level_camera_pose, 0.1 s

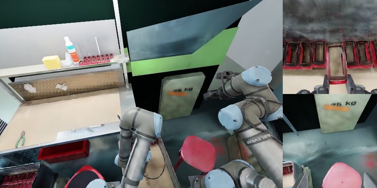R 403 561 514, -1 87 49, 100 -1 5, 88. L -33 1158 454, -12 87 49, 97 0 24, 29. Camera 987, -2 71 71, 100 3 0
R601640378499587549600499505088 L492789364488587549597500524029

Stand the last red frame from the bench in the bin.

L491798366489587549597500522012
